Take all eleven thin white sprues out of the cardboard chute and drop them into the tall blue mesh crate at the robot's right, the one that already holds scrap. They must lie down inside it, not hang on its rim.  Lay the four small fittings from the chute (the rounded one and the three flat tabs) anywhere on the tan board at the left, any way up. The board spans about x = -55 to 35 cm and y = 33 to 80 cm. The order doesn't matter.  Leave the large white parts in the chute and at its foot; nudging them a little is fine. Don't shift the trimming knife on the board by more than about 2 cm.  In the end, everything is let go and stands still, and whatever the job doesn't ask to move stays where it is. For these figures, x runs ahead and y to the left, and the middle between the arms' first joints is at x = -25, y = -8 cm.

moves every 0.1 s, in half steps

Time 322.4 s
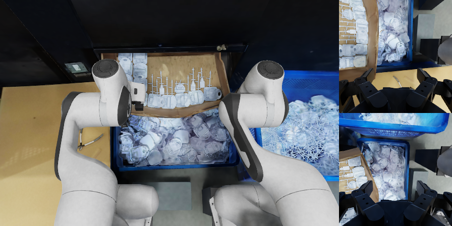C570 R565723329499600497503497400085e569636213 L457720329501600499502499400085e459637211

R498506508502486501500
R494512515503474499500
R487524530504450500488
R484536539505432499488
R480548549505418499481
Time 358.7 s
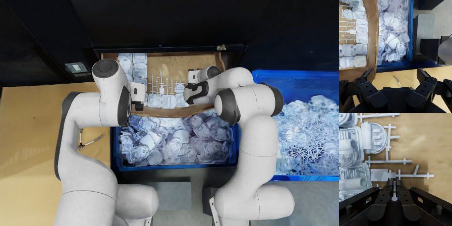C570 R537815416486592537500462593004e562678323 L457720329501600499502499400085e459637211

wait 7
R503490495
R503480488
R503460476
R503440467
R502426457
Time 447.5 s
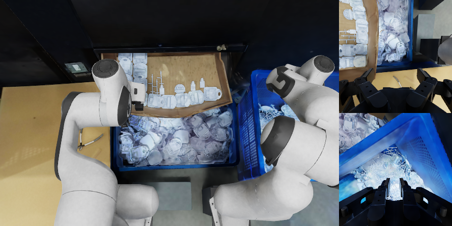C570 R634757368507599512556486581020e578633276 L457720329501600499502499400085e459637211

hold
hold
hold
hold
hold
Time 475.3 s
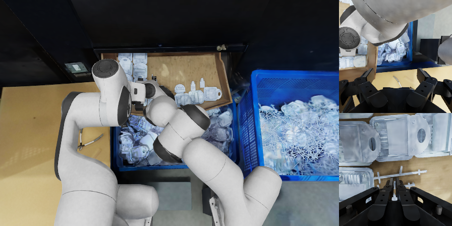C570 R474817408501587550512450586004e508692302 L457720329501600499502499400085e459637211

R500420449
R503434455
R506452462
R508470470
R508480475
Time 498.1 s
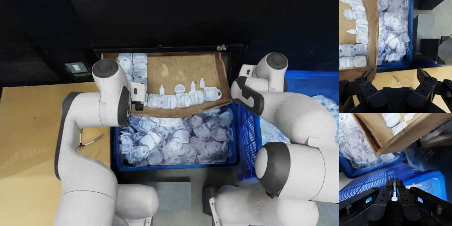C570 R595754369505599514536485592004e573630264 L457720329501600499502499400085e459637211

R646514477497530505496
R648518485498530503496
R648526493497530501496
R634532498496526500496
R618534500496522500496
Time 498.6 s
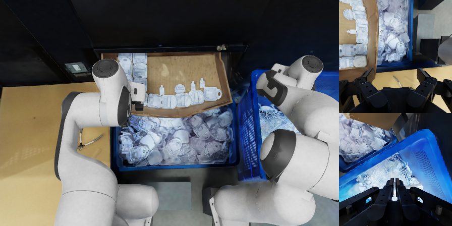C570 R623754368506599515553484583004e576631268 L457720329501600499502499400085e459637211

R588532501496516500496
R566528499496512500496
R534522497496508500536
R512518495496504502536
R500514493496500502536
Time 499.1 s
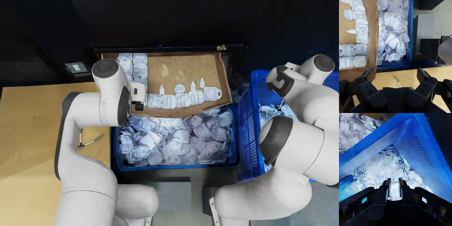C570 R634756369508599514559484579022e577633276 L457720329501600499502499400085e459637211

R494512490496500502524
R494512487496500502512
R492512486
R492512486
R494512487
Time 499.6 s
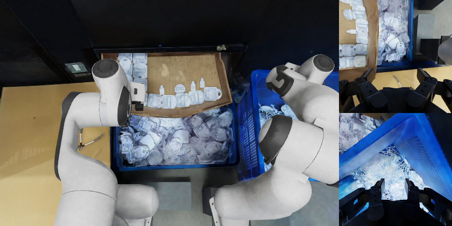C570 R634757369508599513559485579040e577633276 L457720329501600499502499400085e459637211

R493508489
R492504493
R495500497
R495498501
R496496500
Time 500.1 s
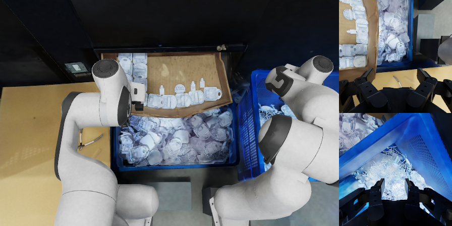C570 R634758368507599512559486579040e577634277 L457720329501600499502499400085e459637211

R497496501
R498496499
hold
hold
hold
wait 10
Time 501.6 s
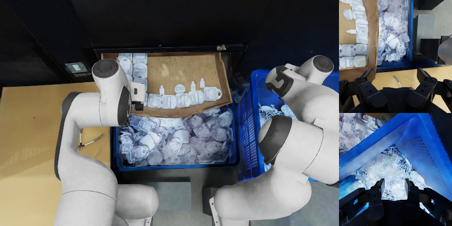C570 R634757368507599512559486579040e577633276 L457720329501600499502499400085e459636211

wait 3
L512518514501490498500
L524536530500480496500
L548572556501460494500
L568604577499446490500
L581628595497436489500
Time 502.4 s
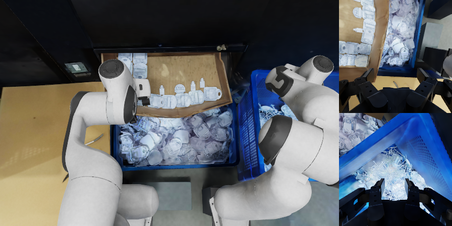C570 R633758368507599512559486579040e577633276 L464727337504600503520502402085e460634219

L584640601495432488500
L584642605494430487500
L583638607494430487500
L583632612495428485500
L582628616496428486500
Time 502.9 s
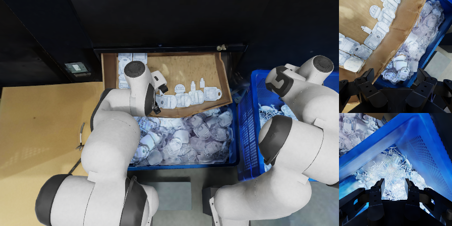C570 R633757368507599512559486579040e577633276 L479751353509599506559500419085e462629249

L584628617498428485495
L584630617498426485495
L582634616499422483495
L581638615499416483500
L580642612507428488500
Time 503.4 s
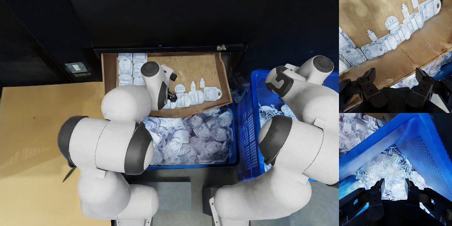C570 R633757368507599512559486579040e577633276 L493773372514598512589493456079e464636281

L578646611515442495500
L573650608522450499500
L571650605527452502500
L562642599528456503500
L556632594528458503500
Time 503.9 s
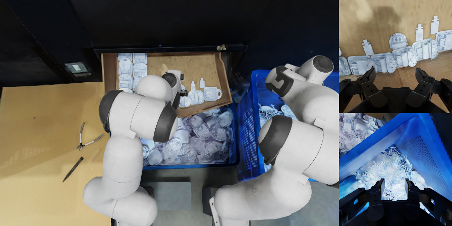C570 R633757368507599512559486579040e577633276 L506799387509595529599495486079e479655303

L548612584526464504500
L538594578524466503500
L529570566520474502500
L520550556518478501500
L512528542513486501500
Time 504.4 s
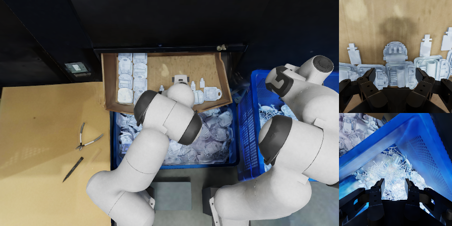C570 R633757368507599512559486579040e577633276 L512814396501592539600498502079e497673309

L504512533510490499500
L500502523507494500500
L498496520505494499500
L498496515505494499500
L499498513505494499500
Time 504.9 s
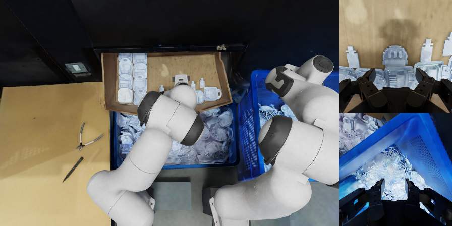C570 R634757368507599512559486579040e577633276 L512815399500591542600498504079e500675309

L501500510
L501504505
L502504504
L502504501
hold
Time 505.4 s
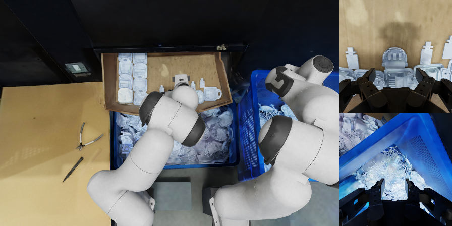C570 R634758368507599512559486579040e577633276 L513815400500590543600497506079e501676309

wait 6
L500502504
L499506509498498499500
L499510513
L498514515498496496500
L497518517498494496500
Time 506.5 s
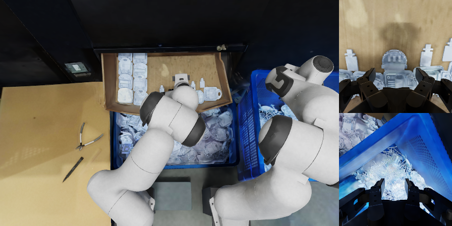C570 R634758368507599512559486579040e577633276 L513815401500590544600497507079e501677309

L496520519498494496500
L498520520496494495500
L500520516496496495500
L500518516496496495500
L501518517496494495500
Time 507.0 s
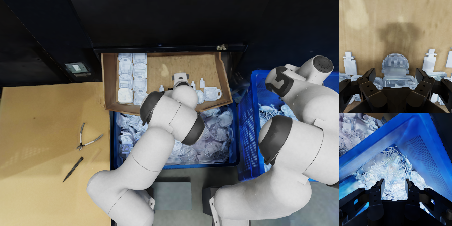C570 R634758368507599512559486579040e577633276 L512817404500590545599496509079e501680310

L501518517496494495500
L503520518494494494500
L502518513496494495500
L502518513496496495500
L500520512495498497500
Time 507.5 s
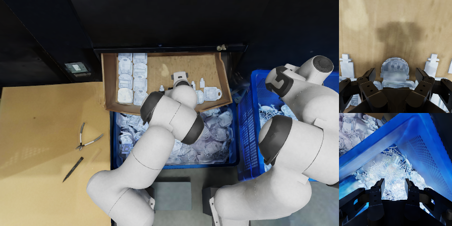C570 R634758368507599512559486579040e577633276 L512819407499589545599494512079e500683312

L501520510495498497500
L500522512495498497500
L503522511
L501522510
L502520508
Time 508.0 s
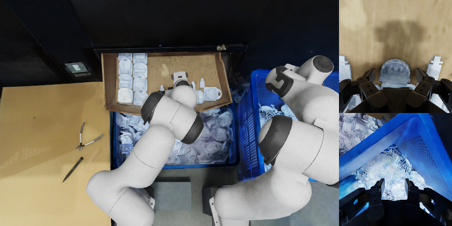C570 R634758368507599512559486579040e577633276 L512822408499590545599495513079e501686313

L502518508
L502516508
L502516508
L502516508
L500518507
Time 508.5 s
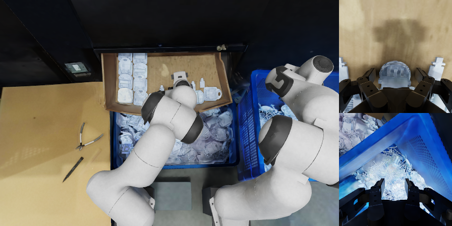C570 R634758368507599512559486579040e577633276 L512824409499590545599495513079e501688313

L500518507
L500518507
L499520509
L501522510
L500526512
L499528513
L500500500500500500500
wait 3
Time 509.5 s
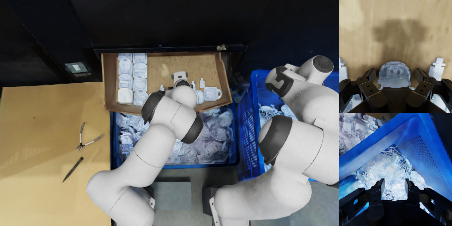C570 R634758368507599512559486579040e577633276 L512824409499590545599494513079e501688314

L500494496
L500488493
L500488493500500500494
L500490493500502500494
L499490495500502500491
L496494495
L496496495499502502493
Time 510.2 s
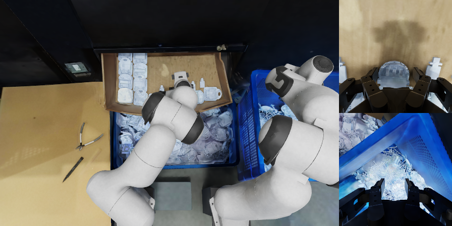C570 R634758368507599512559486579040e577633276 L513823409500589545599494513069e501687313

L493498496
L493498496497500501460
L490500497497500501460
L490500497497500501460
L490506497497500501460
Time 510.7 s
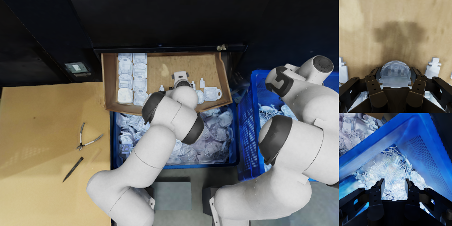C570 R634758368507599512559486579040e577633276 L513822409499589545599494513059e501687313

L495504497497500501460
L495504497497502501460
L495504497
L495504497
L495504497
L495504497
L495502497
L496502495
L494490490496500500490
L496480484492500498490
L497456470492500498490
L498434460
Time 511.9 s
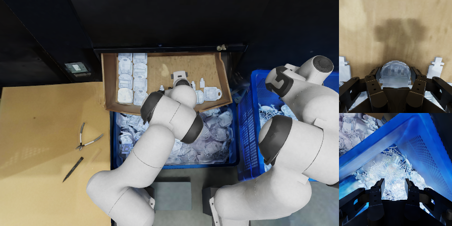C570 R634758368507599512559486579040e577633276 L512822409499590543599495513059e500686313

L503416451
L511408446
L513426454
L513448461
L512468472
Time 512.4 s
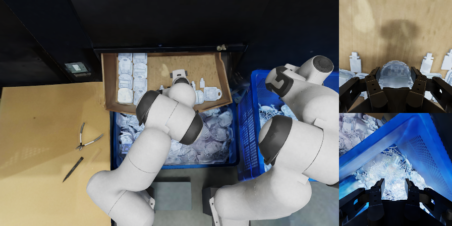C570 R634758368507599512559486579040e577633276 L511812404500591542599494513059e498675309

L509480480
L509484485
L512484488
L511482490
L509484493
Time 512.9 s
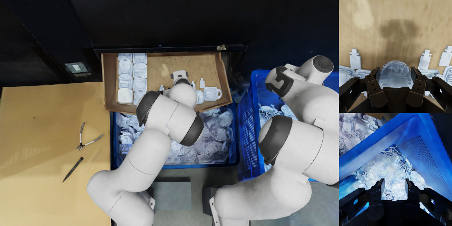C570 R634758368507599512559486579040e577633276 L512811401500591542599494513059e499673308

L502488497
L497494501
L495498501
L495502504
L498504503
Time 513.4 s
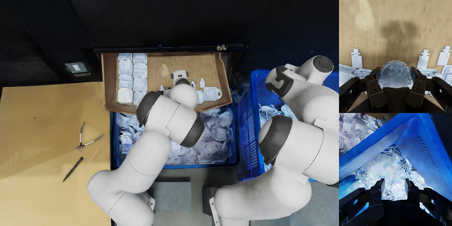C570 R634758368507599512559486579040e577633276 L512809401500591542599494513059e499672307

L501504503
L502504504
L502504504
L502504504
L502504504
L502504504
L502504504
L502504504
L502504504
L501504503
L501504503
L501502503
L502502504
hold
L502500504
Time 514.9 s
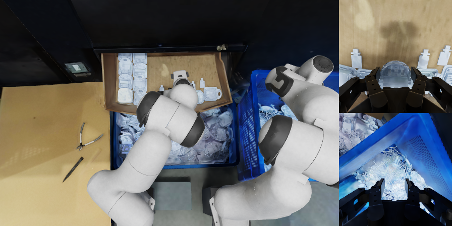C570 R634758368507599512559486579040e577633276 L512809401500591542599494513059e499672307

hold
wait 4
L490480485498502499490
L483460469494506499490
L470422441489510498490
L457386412483514497490
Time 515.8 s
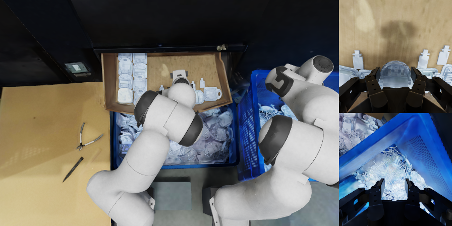C570 R634758368507599512559486579040e577633276 L511807400501591542599494511059e496668306

L444356386479518497490
L439340367474520496490
L424340357474522496490
L410350354474522496490
L388374359475510495490
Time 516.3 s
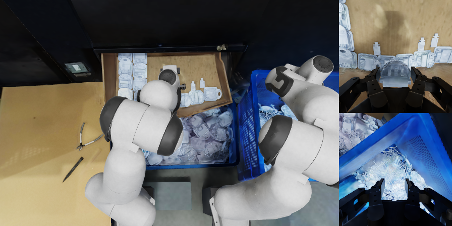C570 R634758368507599512559486579040e577633276 L499782386507595530600492502059e479645292

L370394367478496494490
L351422382480484495490
L343442393482476494490
L337458402482474494490
L336466408483472493490
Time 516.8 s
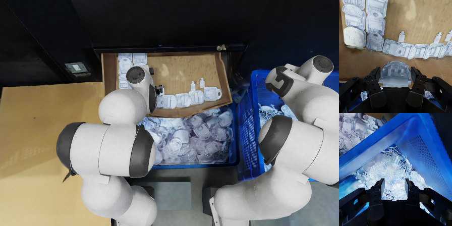C570 R634758368507599512559486579040e577633276 L471769373508597522598488515059e463633275

L338468413483472493490
L343468416483472493490
L346468418485472494490
L350470420486472492490
L351476430485470491490
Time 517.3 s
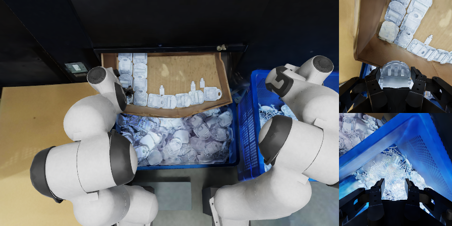C570 R634758368507599512559486579040e577633276 L438763364508598517592487536059e454630266

L349484441483468490490
L350498467481474496490
L348510494483482501490
L353536525482488508490
L357560545478490510490
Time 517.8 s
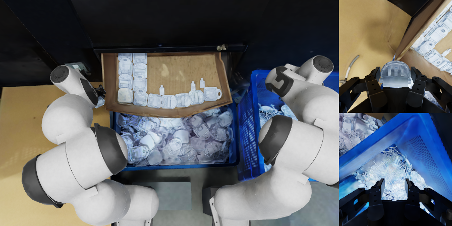C570 R634758368507599512559486579040e577633276 L408760361506599514585488551059e449632269

L373594557475490511490
L387616561473488510490
L412644550475492504490
L433660539476496497490
L461656523480500495490
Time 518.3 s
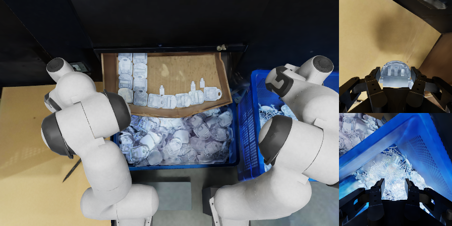C570 R634758368507599512559486579040e577633276 L389781371500600502583499556059e447646296

L477644512483500493490
L490612506486500492490
L498584503491498492490
L501546503494498494490
L502518501
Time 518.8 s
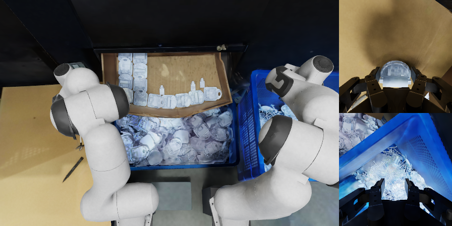C570 R634758368507599512559486579040e577633276 L386801372503600495583501556059e442660310

hold
L504492498
L505492496
L504494493
L504494493
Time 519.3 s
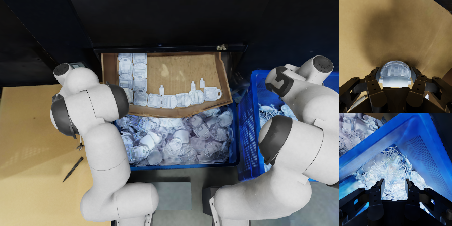C570 R634758368507599512559486579040e577633276 L386801373504600495583500556059e442660311

L503494495
L503494495
L502494497
L502494497
L502496497
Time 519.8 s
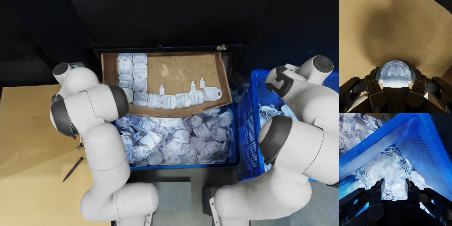C570 R634758368507599512559486579040e577633276 L387801373505600494583499556059e442660310

L500498496
L501500494
L501502494
L501502494
L502500497
hold
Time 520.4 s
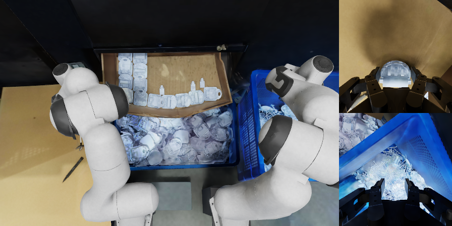C570 R634758368507599512559486579040e577633276 L387801372505600494583499556059e442660310

hold
hold
L500506500
L500512500
L499518502
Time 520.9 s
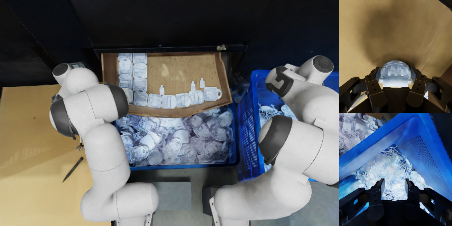C570 R634758368507599512559486579040e577633276 L387801371505600494583499556059e442660310

L498524503
L497522505502500501515
L498522508501500503515
L496520507501500503515
L495520509502500504509
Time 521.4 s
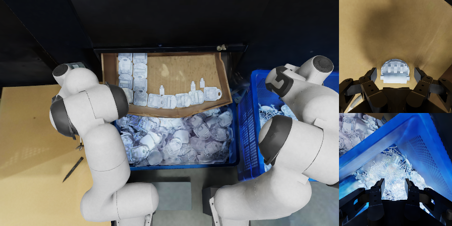C570 R634758368507599512559486579040e577633276 L387801371505600494583499556074e442660310

L495520509
L497520510
L498518508
L497514505
L494506506
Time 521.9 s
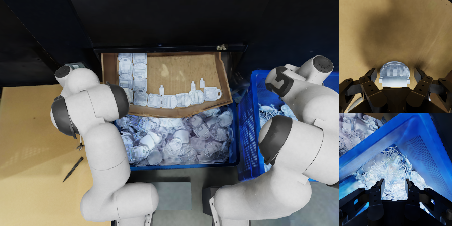C570 R634758368507599512559486579040e577633276 L387804371504600495583500556074e442661311

L494500506
L496496507
L496496507
L497498505
hold
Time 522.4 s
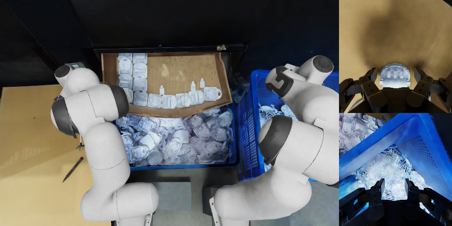C570 R634758368507599512559486579040e577633276 L387803372503600495583500556074e442661311

hold
hold
L504502498
hold
hold
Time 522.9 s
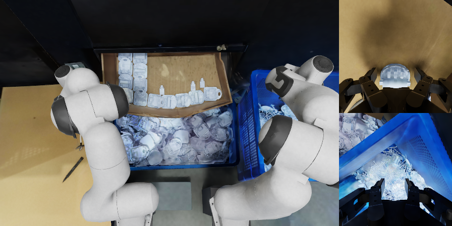C570 R634758368507599512559486579040e577633276 L387804372503600495583500556074e442661311

hold
hold
hold
L500472500
L500448500501500503500
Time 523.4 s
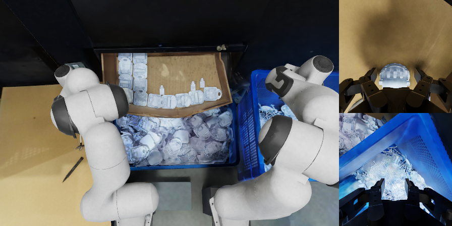C570 R634758368507599512559486579040e577633276 L387803372504600495583499556074e442660311

L501402498503498506500
L505360491504498509500
L526332476504496514500
L551322458504494514500
L587340435503498506489
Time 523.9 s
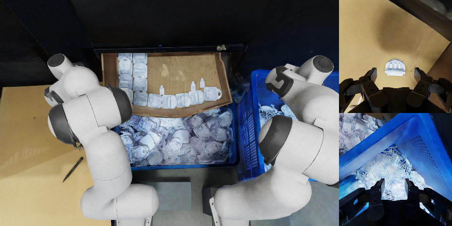C570 R634758368507599512559486579040e577633276 L386780375498600499582503557074e447649301

L613364418504502498489
L639400403504504493480
L652424392503506490489
L668448400503506490482
L678462410503506490492
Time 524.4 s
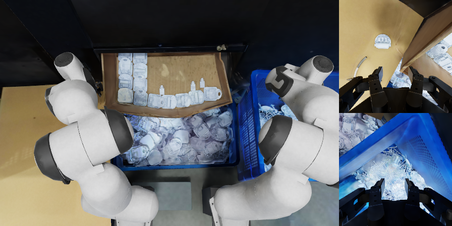C570 R634758368507599512559486579040e577633276 L408763364501600501584498554048e451634277

L685478435508516495491
L689490456510524499500
L686506480512530503500
L681518496514532504500
L675526506515532506500
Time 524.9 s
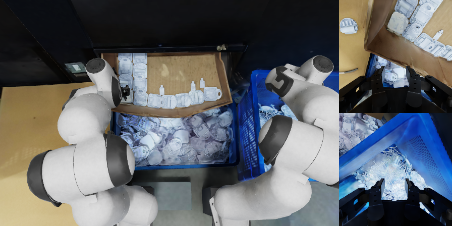C570 R634758368507599512559486579040e577633276 L441761361504600505592494539043e454630265

L670530512515532506500
L666532514513530505500
L663534520512528507500
L662540521510528506500
L661542526510528506500
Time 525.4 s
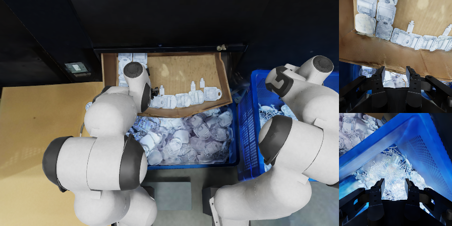C570 R634758368507599512559486579040e577633276 L472765365504599512598494518043e461631268

L663540531512528507500
L661540537513528505500
L662540540513528505500
L662540540513528505500
L658544547514532508500
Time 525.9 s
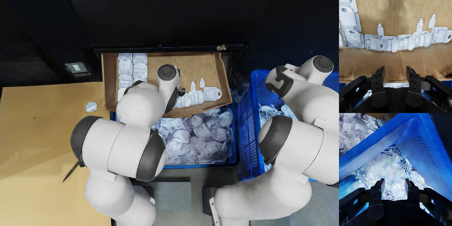C570 R634758368507599512559486579040e577633276 L503770371505598518600495499043e472635278

L657550553517536507500
L646564568519524507500
L637578579520510505500
L620596592524496503500
L606608604527488502500
